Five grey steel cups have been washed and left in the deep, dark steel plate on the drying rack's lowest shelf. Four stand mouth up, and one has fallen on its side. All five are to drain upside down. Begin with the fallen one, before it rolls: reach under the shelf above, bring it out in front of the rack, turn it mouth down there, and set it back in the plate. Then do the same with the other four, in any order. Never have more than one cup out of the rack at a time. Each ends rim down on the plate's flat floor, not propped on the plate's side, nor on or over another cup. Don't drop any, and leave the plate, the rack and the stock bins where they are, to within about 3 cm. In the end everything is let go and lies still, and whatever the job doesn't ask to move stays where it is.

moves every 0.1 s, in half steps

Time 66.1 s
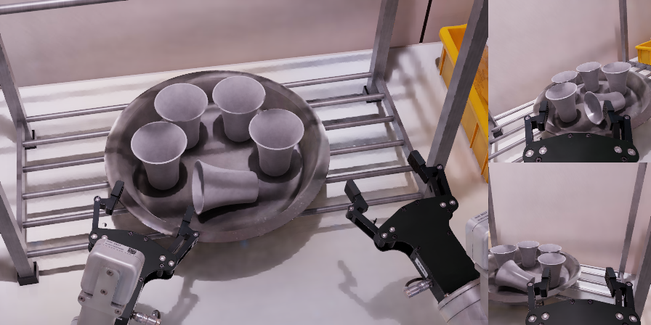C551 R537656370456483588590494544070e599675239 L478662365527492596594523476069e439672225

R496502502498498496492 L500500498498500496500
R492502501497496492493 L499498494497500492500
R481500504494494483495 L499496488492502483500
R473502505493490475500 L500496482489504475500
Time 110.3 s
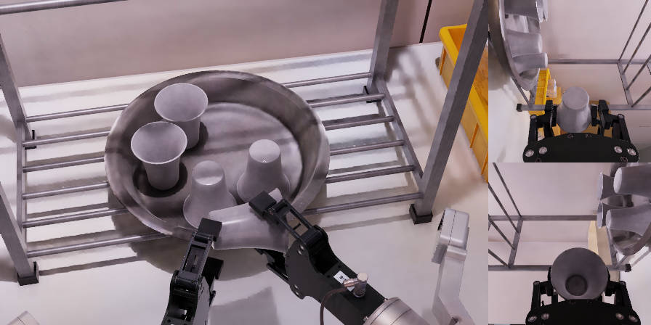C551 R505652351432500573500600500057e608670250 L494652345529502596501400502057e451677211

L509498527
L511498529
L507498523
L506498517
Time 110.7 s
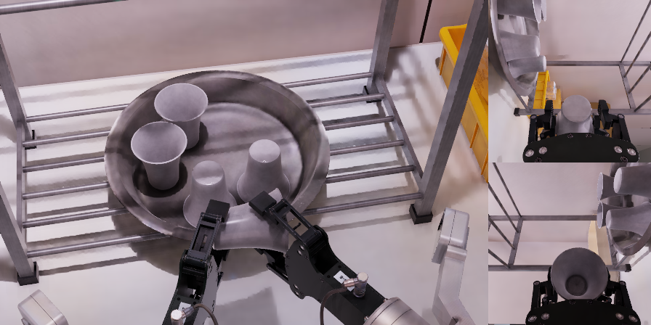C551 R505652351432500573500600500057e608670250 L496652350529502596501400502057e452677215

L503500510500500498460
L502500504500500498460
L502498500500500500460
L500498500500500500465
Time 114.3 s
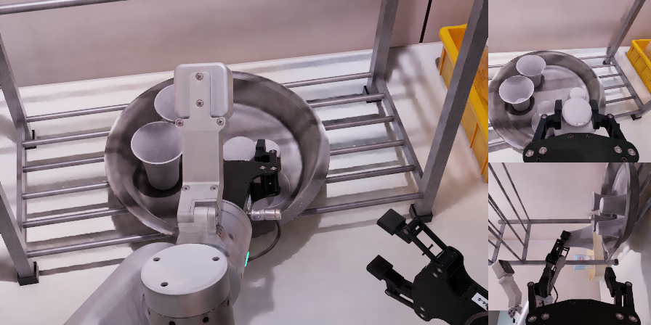C551 R533651345429501571500600499069e628660235 L501648372512541591599490492034e439651261

L498504554504506519490
L496504554505506511490
Re491508495 L500506566506508505490
Re491508495 L494506568506506505490e515480524
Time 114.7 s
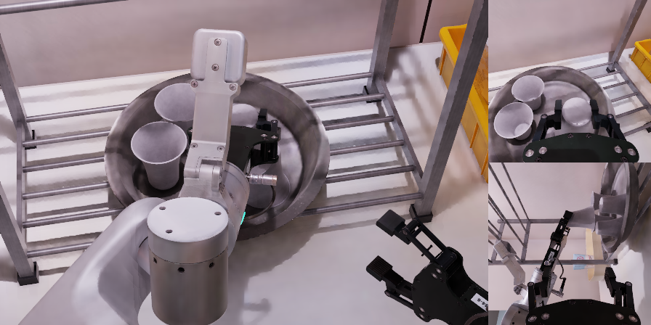C551 R533651345429501571501600499069e628660234 L501649382514539591599496486034e440646266

L498504566504506504490
L502506571502508504490
L498500552502504504490
L501508546500504504490
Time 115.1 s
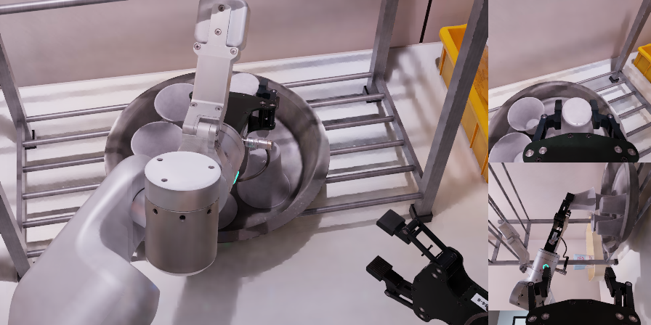C551 R533651345429501571500600499069e628661234 L502650395518537591598499481034e444641271

L510520557497510506490
L508540551493508507490
L508546537493506505490
L508540521496504504490
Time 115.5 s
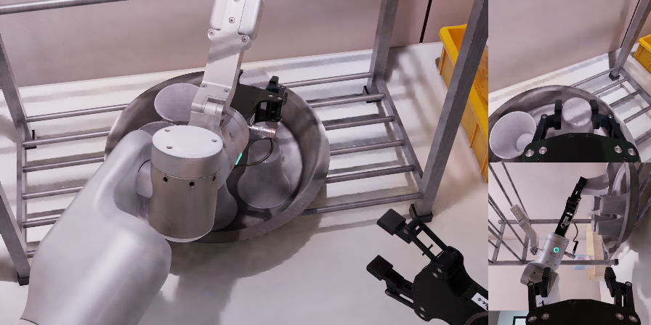C551 R533651345429501571500600499069e627661234 L505658404524542588596501473034e451635277

L502532514496502504490
L505532511
L501522506498502502490
L500516502
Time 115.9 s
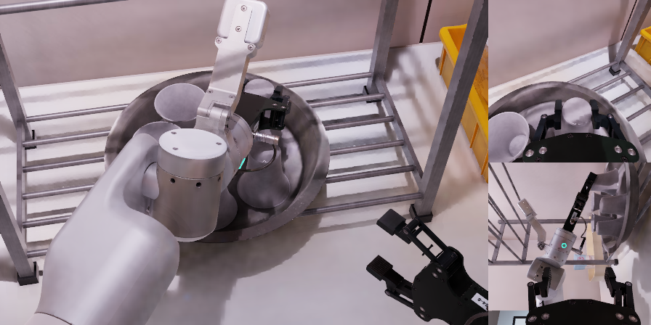C551 R533651345429501571500600499069e627661234 L506664406525544586596502471034e454634278

L496514504
L500514504
L500518502498500500490
Re493506495 L500520502
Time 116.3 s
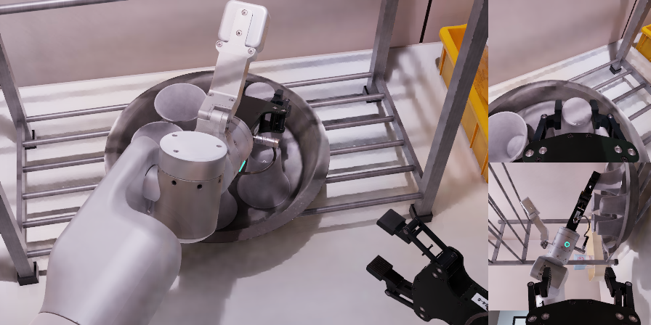C551 R533651345429501571500600499069e627661234 L507666406525544586596501471034e455634278

Re493506495 L498520502
L498520500498502502490
L498522500
L496518502
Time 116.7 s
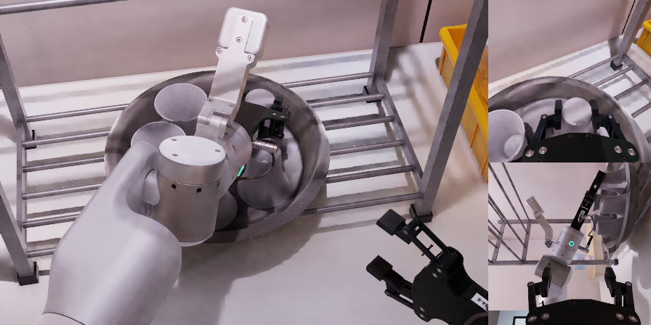C551 R533651345429501571500600499069e627662233 L507669407526545585595501470034e456634278

L498514500
L498512500
L498510500
L498508498
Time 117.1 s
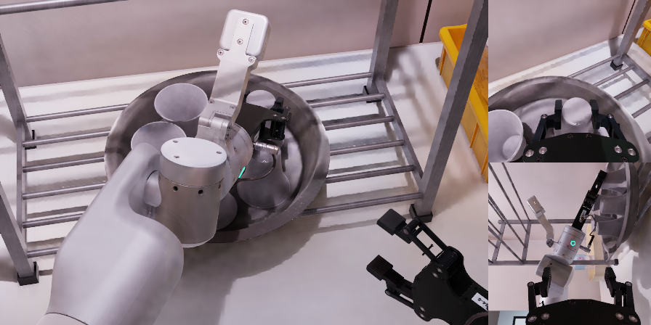C551 R533651345429501571500600499069e626662233 L507669407526545585595502470034e457634278

L496508498
L496508500
L494508499
L496506500
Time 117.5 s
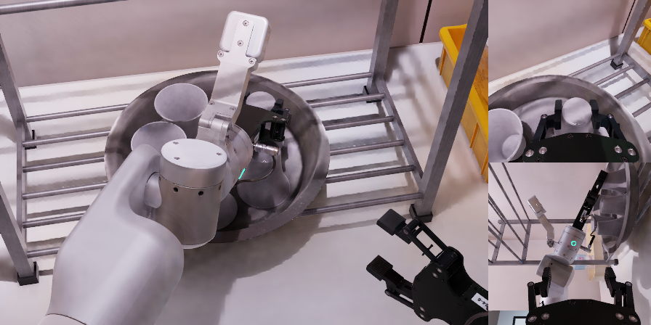C551 R533651345429501571500600499069e626662233 L507670407526545585595502470034e457634278

L498504500
hold
hold
L498504500500500500517
L498506500500500500517
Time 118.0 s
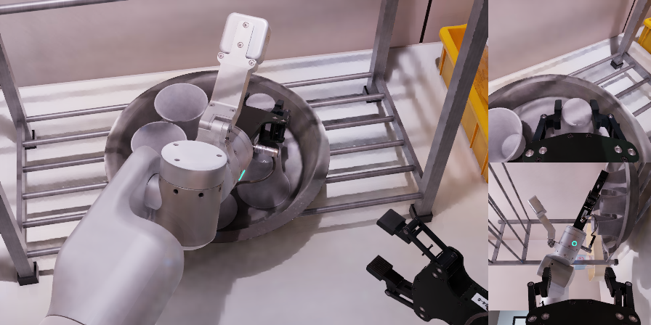C551 R533651345429501571500600499069e626662233 L507670407526545585595502470041e457635278

L498498498500500500514
L498490496
L494470495497500494500
L491452495495502487500
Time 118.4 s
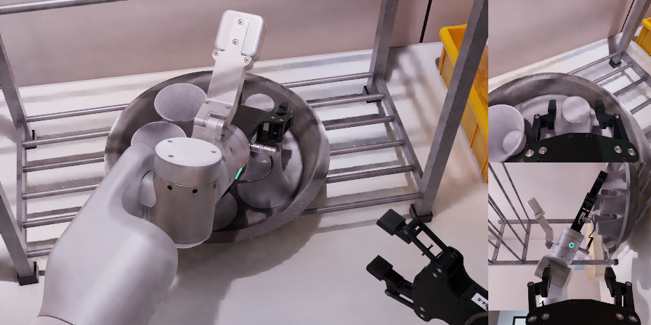C551 R533651345429501571500600499069e626662233 L506668405528546584595498470050e454634278

L482440496495500489519
L477442493493496493519
L463458488490492501512
L449474484487490509500
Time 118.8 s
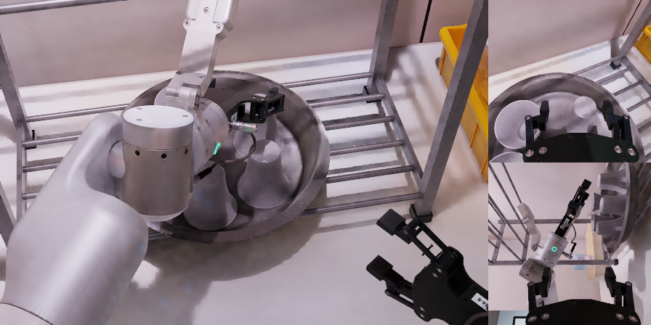C551 R533651345429501571500600499069e626662233 L501661403526551582596494473068e450632278

L443490487487490511500
L449494492491492507500
L458496495493494505500
L472496497496496504500
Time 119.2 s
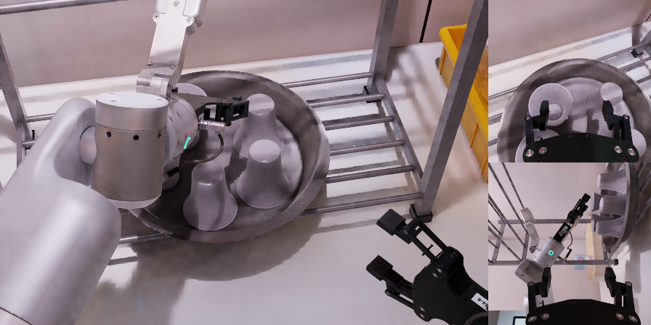C551 R533651345429501571500600499069e626662233 L490661401518560578598498479068e447631277

L480494500498498502500
L484496500498498502500
L486496498
L488496499498498502500
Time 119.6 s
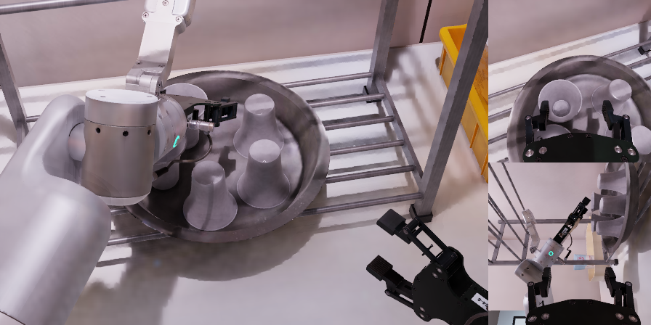C551 R533651345429501571500600499069e626662233 L486662400515562577598499481068e445630277

L486498498
L488496501498498502500
L486496500
L488494501500498502500
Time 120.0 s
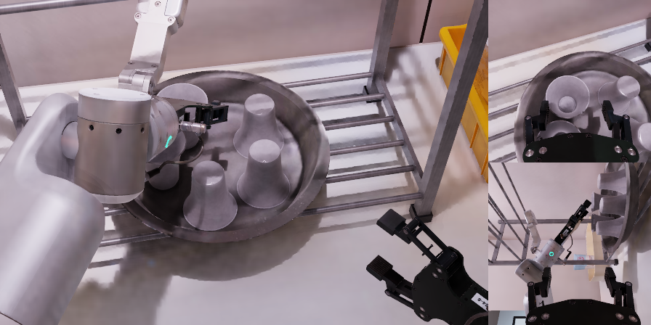C551 R533651345429501571500600499069e626662233 L484663400513563576598500482068e445630277

L486496500498498502500
L492496499
L492494501500498502500
L496494500
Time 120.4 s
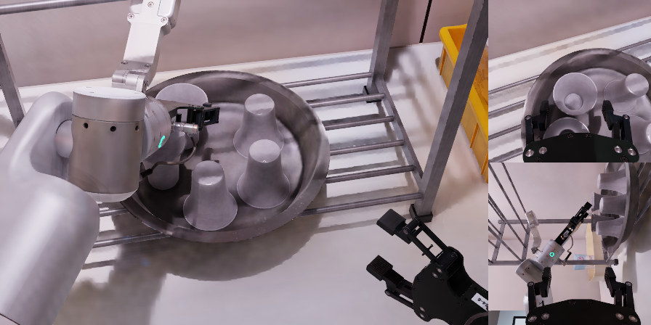C551 R533651345429501571500600499069e626662233 L481663399511565576599502484068e444630277

L502494500
L502494500
L502496500
L502496500
L502494502
L502496500
L502496500
hold
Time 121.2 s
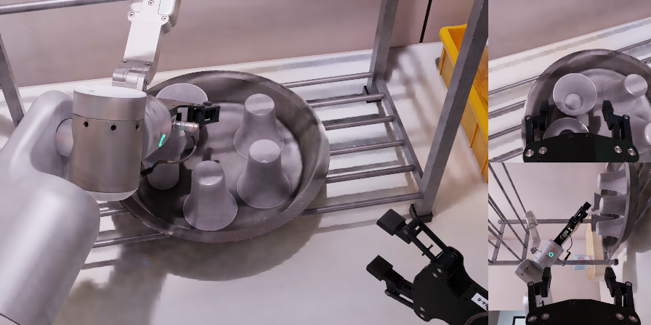C551 R533651345429501571500600499069e626662233 L482663399511564576599502484068e445629277

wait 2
L501506508
L502514516
L505522523
L507526525
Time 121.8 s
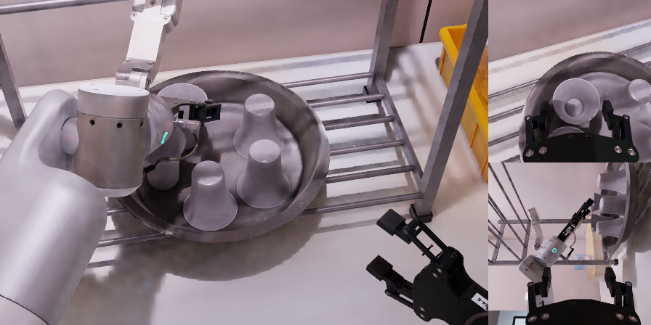C551 R533651345429501571500600499069e626662233 L482666403512564576599501484068e448628278

L505524523
L504522521
L502516514
L503512510
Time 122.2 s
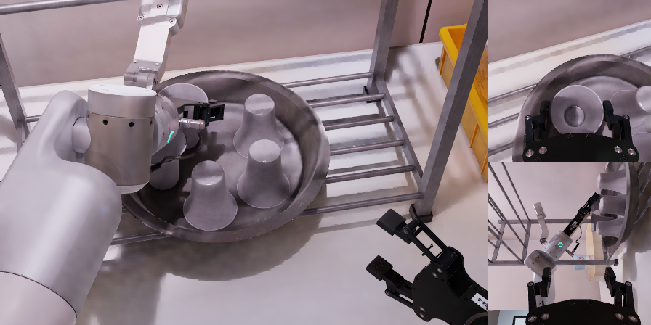C551 R533651345429501571500600499069e626662233 L483670407511564576599501484068e453626280

L503506506500500498460
L502504502500500498460
L500502500500500500460
L500502500500500500460
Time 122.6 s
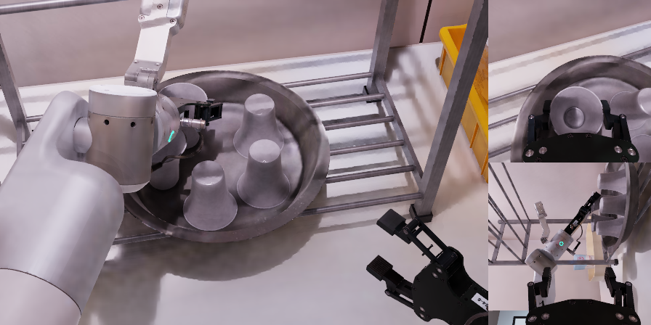C551 R533651345429501571500600499069e626662233 L483670407512564576599501484061e454626281

L502496500500500500460
L502488498
L507460491507500493490
L512436483515498488490
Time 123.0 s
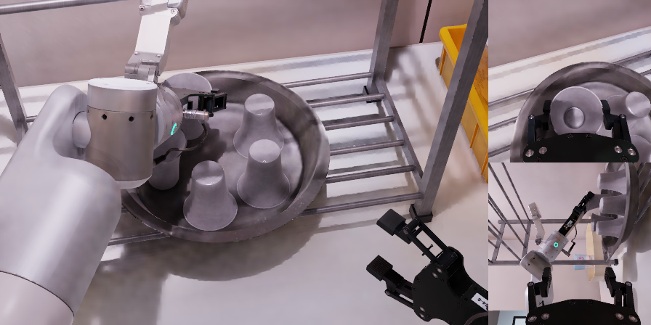C551 R533651345429501571500600499069e626662233 L485663406513561578599498484061e451627279

L512444469518496482490
L517452458519496478490
L510468463514496483490
L507480453512496483490
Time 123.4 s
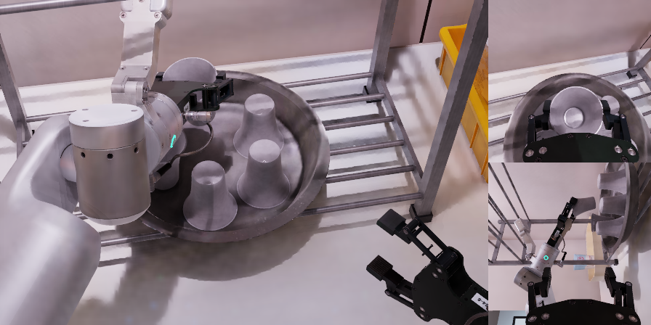C551 R533651345429501571500600499069e626662233 L487654400517550585598489486061e442635274

L509480439512494481490
L504492448510496485490
L504500444502496486490
L500502434497494488490
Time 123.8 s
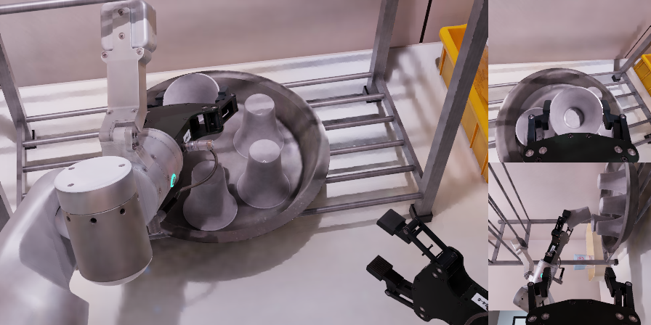C551 R533651345429501571500600499069e626662233 L488649388519542589597477490061e437646265

L502500448497498490490
L502504446491498487490
L500504434486496480490
L502504446488498485490
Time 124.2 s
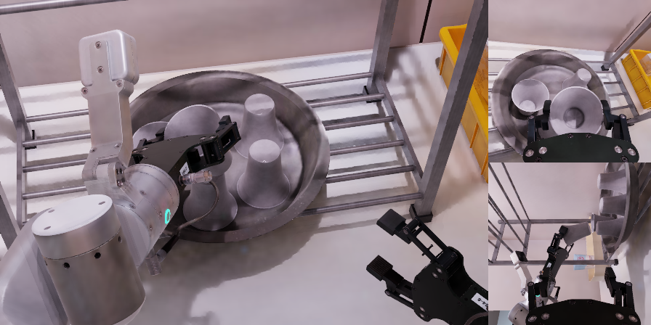C551 R533651345429501571500600499069e626662233 L489649376522545586594466494061e435651258

L499508458491498477490
L503504456492496465490
L501512458492496463490
L504512462496498463490
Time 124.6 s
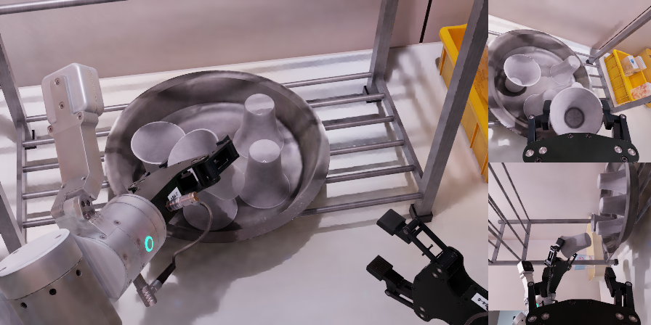C551 R533651345429501571500600499069e626662233 L490649368532543585583444497061e434657251

R488500501502500500489 L504512468496498461490
R478500499502500500489 L505514470496498461490
R456498499500500502492 L505512472498496462490
R440498499 L505514472498496462490
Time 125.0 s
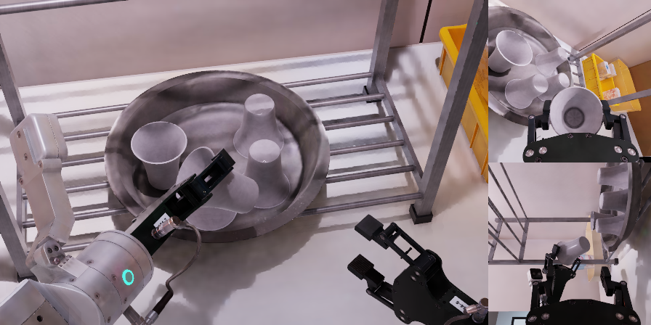C551 R526652344430501571500600499059e623664235 L492649362541533585564423499061e435664242

R456494497 L504512482499498478490
R466494500 L506512483499500476490
R463496504 L508504479500498466490
R473496503e473516507 L504512484497498477490
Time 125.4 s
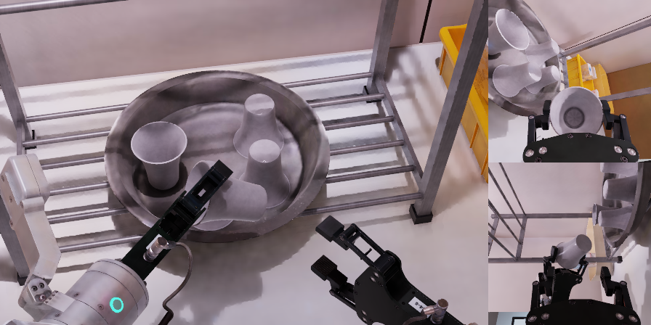C551 R519652344429501571500600499059e618667238 L492650359546525585548412500061e437668235

R486494502e482510502 L508510485498500480490
R490498503 L508504485501498474490
R486498502 L508510483499498474490
R485498504 L508508483499498476490
